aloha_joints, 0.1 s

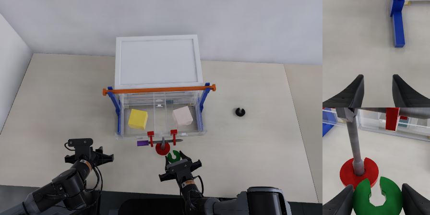R joints 84 95 -22 83 -55 -26, 174 -49 104, 80 32 -50, 38 -92 2, 53. L joints -55 44 -21 36 55 -72, 174 249 157, 60 3 -80, 7 -100 2, 31. Camera 10 -6 937, 41 2 -91, 5 -100 0
[-0.957, 0.760, -0.367, 0.630, 0.954, -1.251, 0.31, 1.469, 1.651, -0.382, 1.446, -0.961, -0.462, 0.54]

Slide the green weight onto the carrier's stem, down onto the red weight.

[-0.957, 0.760, -0.367, 0.630, 0.954, -1.251, 0.32, 1.480, 1.633, -0.422, 1.457, -0.964, -0.502, 0.12]
